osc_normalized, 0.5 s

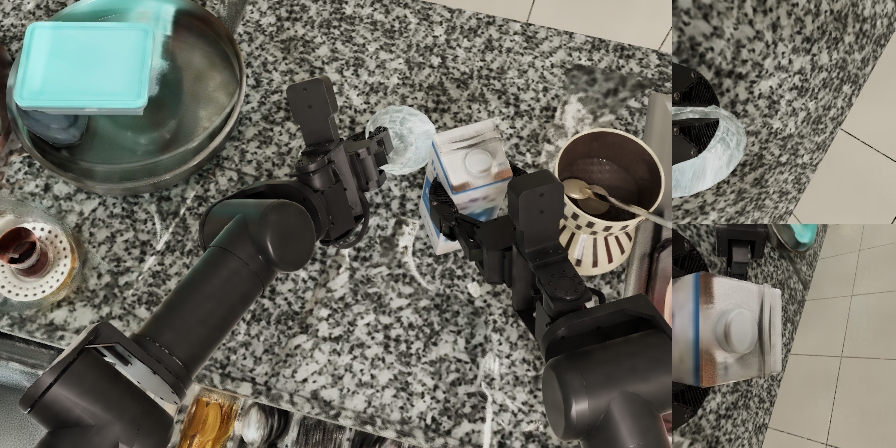R 657 1 141, 72 53 -44, 59 -80 0, 70. L 730 140 39, 76 -4 -65, 31 -86 41, 8. Camera 165 -1 1062, 38 13 -91, 33 -94 0

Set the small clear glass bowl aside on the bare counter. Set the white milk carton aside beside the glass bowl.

[0.005, 0.002, 0.006, 0.000, -0.018, -0.013, -0.84, -0.001, -0.005, -0.004, 0.000, 0.000, 0.000, 0.23]
